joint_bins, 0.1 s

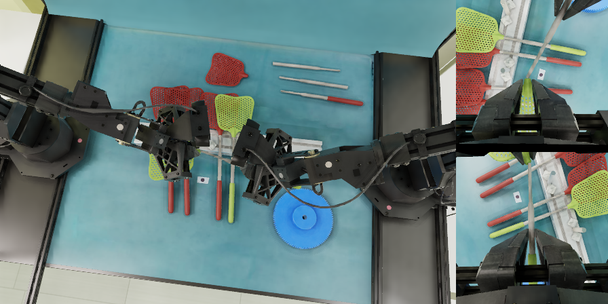R joints 16 -5 27 -26 42 45, -49 -57 169, 17 53 -83, 97 -25 3, 8. L joints -9 -6 27 18 41 -34, -24 58 167, 13 -49 -86, -97 -24 -1, 8. Camera -239 -27 897, 29 2 -96, 11 -99 1

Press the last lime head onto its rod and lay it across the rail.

124 126 132 133 122 116 0 131 126 130 121 124 142 0
